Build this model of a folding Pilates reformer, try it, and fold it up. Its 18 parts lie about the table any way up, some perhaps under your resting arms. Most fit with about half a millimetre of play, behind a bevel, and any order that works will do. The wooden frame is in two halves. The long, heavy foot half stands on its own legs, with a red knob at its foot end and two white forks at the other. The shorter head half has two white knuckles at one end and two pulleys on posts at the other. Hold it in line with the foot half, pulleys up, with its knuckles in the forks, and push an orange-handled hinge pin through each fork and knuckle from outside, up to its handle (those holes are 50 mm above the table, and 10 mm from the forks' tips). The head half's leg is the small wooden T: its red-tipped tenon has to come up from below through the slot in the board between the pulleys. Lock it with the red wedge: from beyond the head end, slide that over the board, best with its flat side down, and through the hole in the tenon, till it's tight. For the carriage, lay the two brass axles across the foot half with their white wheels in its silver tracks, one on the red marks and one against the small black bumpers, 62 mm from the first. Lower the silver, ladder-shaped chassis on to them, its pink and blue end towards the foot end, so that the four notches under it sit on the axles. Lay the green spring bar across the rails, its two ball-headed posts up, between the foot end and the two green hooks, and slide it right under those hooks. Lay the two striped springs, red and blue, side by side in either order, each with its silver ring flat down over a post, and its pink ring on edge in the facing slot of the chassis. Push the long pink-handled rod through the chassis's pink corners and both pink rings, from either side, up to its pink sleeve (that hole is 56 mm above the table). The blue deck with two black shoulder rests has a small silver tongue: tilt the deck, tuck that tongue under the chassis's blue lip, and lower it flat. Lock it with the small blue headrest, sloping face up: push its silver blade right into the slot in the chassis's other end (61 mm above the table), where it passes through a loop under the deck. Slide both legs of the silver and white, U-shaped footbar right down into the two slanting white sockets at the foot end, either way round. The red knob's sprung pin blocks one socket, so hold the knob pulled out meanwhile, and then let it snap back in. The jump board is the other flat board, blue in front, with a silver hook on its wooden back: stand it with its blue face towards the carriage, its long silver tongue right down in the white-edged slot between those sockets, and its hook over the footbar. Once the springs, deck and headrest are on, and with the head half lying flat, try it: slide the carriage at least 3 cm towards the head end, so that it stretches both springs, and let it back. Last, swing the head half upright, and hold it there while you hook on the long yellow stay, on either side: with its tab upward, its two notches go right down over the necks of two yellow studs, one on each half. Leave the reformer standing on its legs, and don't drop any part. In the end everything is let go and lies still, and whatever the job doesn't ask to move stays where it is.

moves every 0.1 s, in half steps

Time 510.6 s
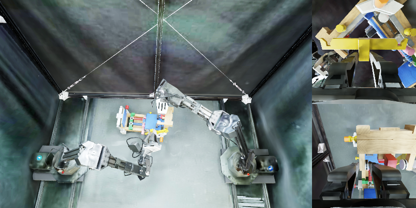C564 R514765372499600500510500600017 L503776346515503599433574508021

L480504511507486507490
L490502507506490503490
L494502506504494501490
L494506506
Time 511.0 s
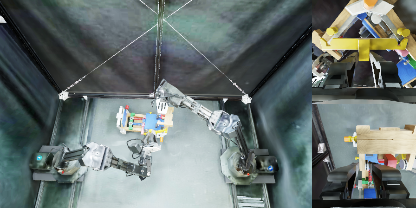C564 R514765372500600500510500600017 L502779347511501599430571507021

L494504506
L499502504
L499500501
L500494503
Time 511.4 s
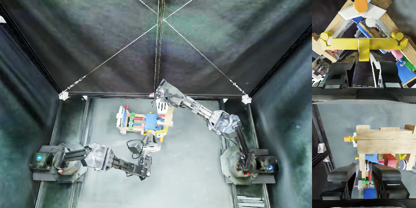C564 R514765372500600500510500600017 L501781347510501599430571506021

L500488503
L500486503
L500486503
L500488503
L500488503
L500486503
L501488501
L501490501
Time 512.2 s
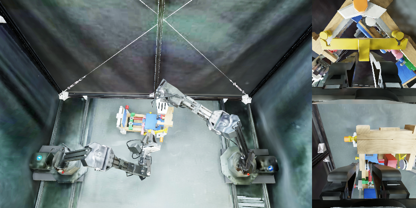C564 R514765372500600500510500600017 L501781347509501600430571506021

L503490500
L501492501
L501496501
hold
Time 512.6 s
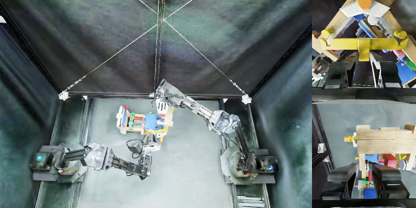C564 R514765372500600500510500600017 L501780347509500600431572506021

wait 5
L499498501
L496496501500496500490
L499498501
L501504501
L504508501
R499498501 L504512501
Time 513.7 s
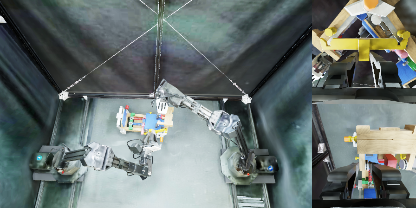C564 R514765372500600500510500600017 L502779347509500600432573506021

L504516501
L504518501
L506518500
L506518500
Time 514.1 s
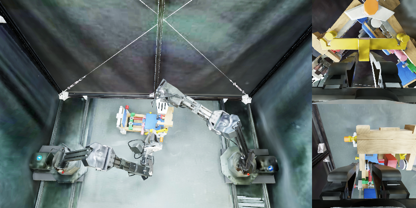C564 R514765372500600500510500600017 L503780348508500600432573505021

L506520497
L506518497
L507516499
L510516496
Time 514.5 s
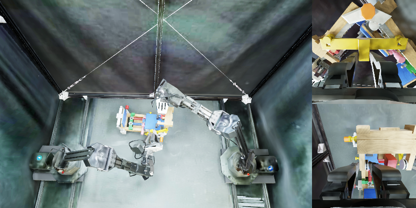C564 R514765372500600500510500600017 L504782348507500600431572505021

L510516496
L510514496
L511514494
L513514499
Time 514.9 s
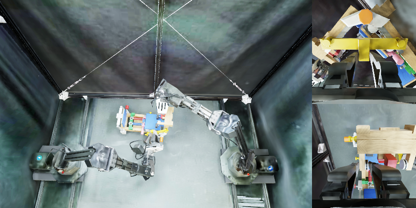C564 R514765372500600500510500600017 L504783348507500600431572504021

L513514496
L513512496
L510510496
L511510497
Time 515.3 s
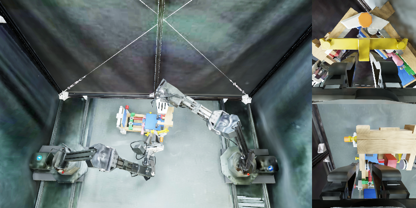C564 R514765372500600500510500600017 L505783347506500600430572505021

L508510497
L510508496
L508512497
L508510497
L508508497
L508510497
L508510497
L508510497
L507508499
L507508499
L506510497
L507508496
R503500500500500503490 L507508496
R508500497500500506490 L506508497
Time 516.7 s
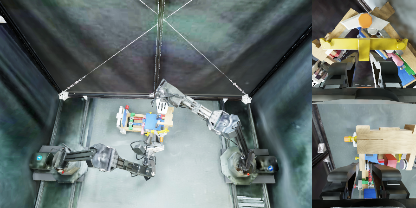C564 R514765372499600500510500600017 L505783348506500600430571505021

R511498497501500510490 L506508497
R517498497501500510490 L506508497
R514498497500498506490 L506506497
R508498497 L504510499
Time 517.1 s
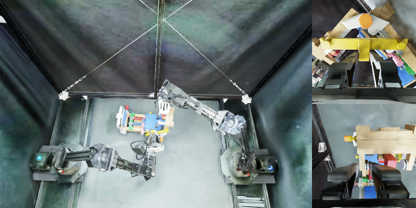C564 R515765372494600501510499599017 L505783348506499600430571505021

R507498499 L504508499
R507500499 L506508497
R507500499 L506508497
R507498499 L506508497
R507500499 L506508497
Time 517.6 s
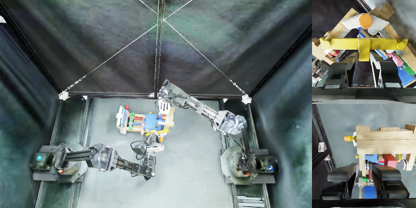C564 R515765372494600501510499599017 L505783348506499600430571505021

R504500499 L506506497
R504498499 L506508497
R504496499 L506510497
R504500499 L506510497
L506508497
R506500500 L506508497
R504500499 L506506497
L506508497
L506508497
L499504499
R504498501 L494502497
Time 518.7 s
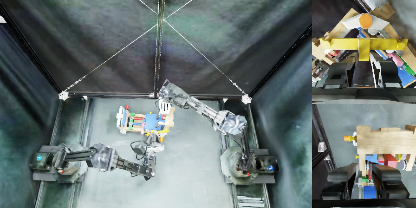C564 R515765372494600501510500600017 L505783348506500600430571505021

L494502497499504499516
L494502497499502499516
R504500499 L496500499499500501511
L496500499
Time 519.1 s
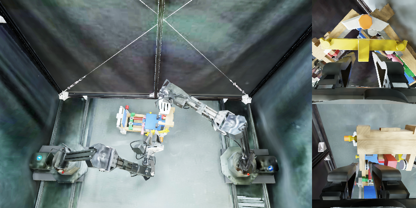C564 R515765372493600501510500600017 L505784348508500600431572505035

L493500499
L493498499
L496500499
L501500493
L504504487501498501500
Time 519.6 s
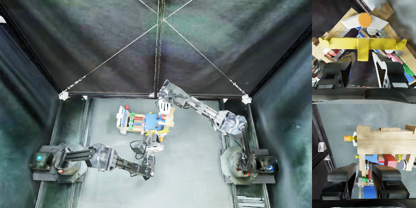C564 R515765372493600501510500600017 L505783347507501600431572504035

R504498501 L501500482
L499498479501496501500
L499502476
L500504477
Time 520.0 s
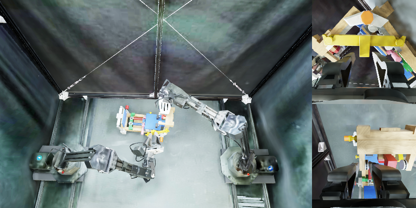C564 R515765372493600501510500600017 L504783344506500600431572504035

L500508477
L501508479
L501506479
L501508479
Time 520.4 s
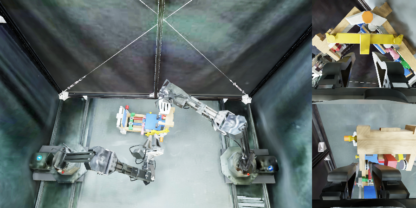C564 R515765372493600501510500600017 L504782341505500600431573503035

L500508483
L501508487
L503508494
L503508497
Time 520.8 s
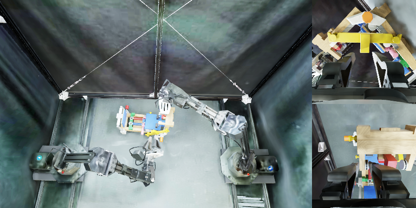C564 R515765372493600501510500600017 L504782340506500600431573503035

L503508497
L500508497
L500506497
L503502497
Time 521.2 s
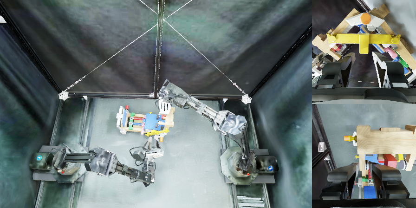C564 R515765372493600501510500600017 L504783340505500600431572504035

hold
hold
R499500501
R494500503
R494502503500500500514
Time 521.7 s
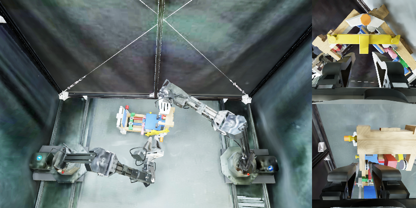C564 R515765372494600501509500600018 L504783340505500600430572504035

R494502503500500500511
R494500503500502500508
R493500504
R493502504
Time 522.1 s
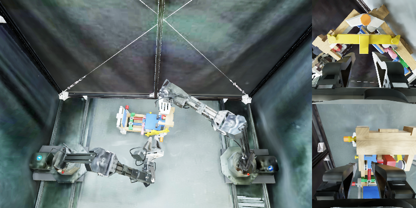C564 R515764372494600500509500600027 L504783340505500600430572504035

R492504506
R497498503
R503490500501502501500
R503484500
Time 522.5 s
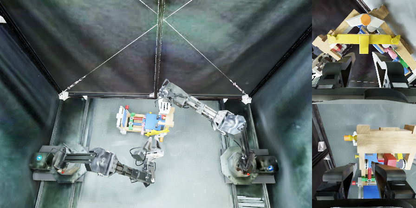C564 R515764372494600500509500600027 L504783340505500600430572504035

R503478500
R504460501
R506444500
R503458500
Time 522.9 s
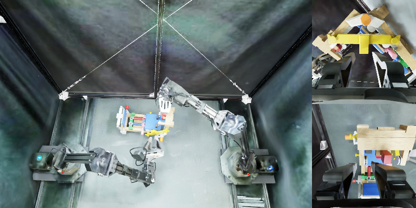C564 R515759372494600500509500600027 L504783340505500600431572504035

R501474501
R501488501
R503494503
R503492503
R503492503
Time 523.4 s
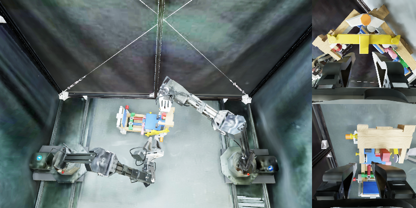C564 R515757372494600501509500600027 L504783340505500600431572504035

R503494503
R503494503
R501494501
R503496503
R501496501
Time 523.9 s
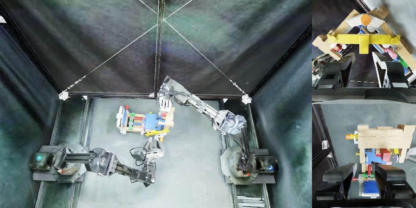C564 R516757372494600501510500600027 L504783340505500600431572504035

hold
hold
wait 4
R500490500 L499494482
R500478500 L497486463
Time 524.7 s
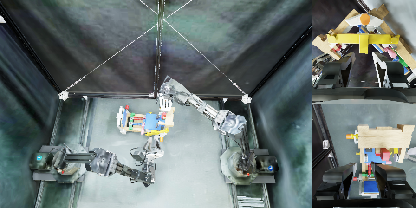C564 R516755372493600501510500600027 L504783339505500600430571503035

R499468501 L499480448
R500474500 L499476445
R499490501 L499478462
R497498503 L499478470
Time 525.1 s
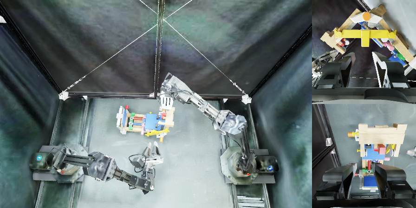C564 R516749372492600502510499600027 L504782331506500600430571504035

R497500503 L499478473
R497502503 L501480473
R497504503 L501480476
R497508503 L501484482
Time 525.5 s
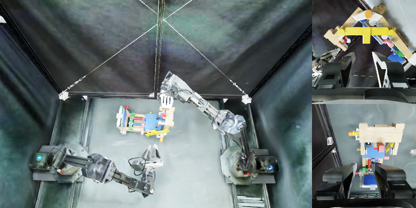C564 R516746372492600502510499600027 L503780327505500600430571504035

R497506503 L501486490
R497502503 L501488496
R497502503 L501488499
R497502503 L503488497
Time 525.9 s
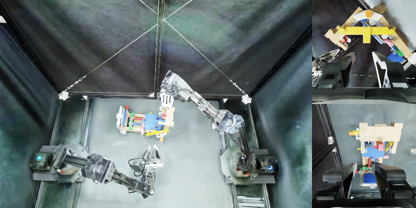C564 R516744372492600502510499600027 L503780326505500600430571504035

R499508501 L501486499
R499514504 L501490499
R497518503 L500494497
R496518501
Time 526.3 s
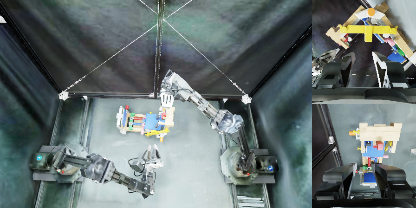C564 R516743372492600502510499600027 L503778326505500600430572504035

R497518503
R497516503
R497512503
R499508501
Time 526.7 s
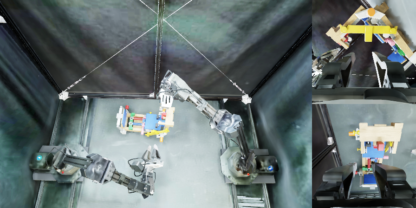C564 R516745372493600501510499600027 L504778326505500600430572504035

hold
hold
hold
hold
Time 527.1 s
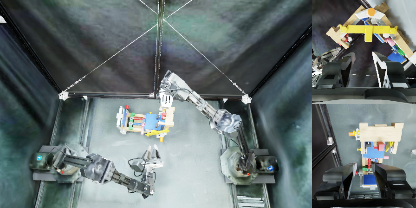C564 R516745372493600501510500600027 L504778326505500600430572504035

hold
hold
hold
hold
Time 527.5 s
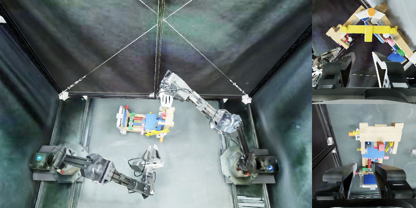C564 R516745372493600501510500600027 L504778326505500600430572504035

hold
hold
hold
hold
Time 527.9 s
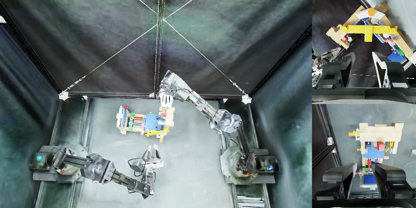C564 R516745372493600501510500600027 L504778326505500600430572504035

hold
hold
hold
hold
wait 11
done
